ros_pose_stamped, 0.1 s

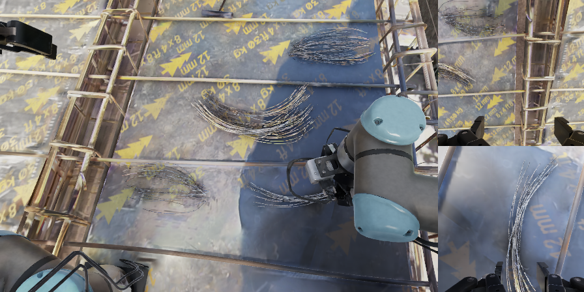R 309 -194 90, 0 1 -100, 94 35 0, 46. L 370 366 423, 46 2 -89, 1 100 3, 87. Camera 79 1 767, 41 10 -91, 13 -99 -6
right_pose: {position: {x: 0.3086, y: -0.1939, z: 0.0895}, orientation: {x: -0.572, y: -0.820, z: -0.002, w: 0.003}}
right_gripper: {position: 0.0457}
left_pose: {position: {x: 0.3702, y: 0.3658, z: 0.4227}, orientation: {x: 0.009, y: 0.972, z: 0.012, w: 0.237}}
left_gripper: {position: 0.0872}

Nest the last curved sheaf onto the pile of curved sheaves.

right_pose: {position: {x: 0.3082, y: -0.1937, z: 0.0552}, orientation: {x: -0.572, y: -0.820, z: -0.002, w: 0.003}}
right_gripper: {position: 0.0463}
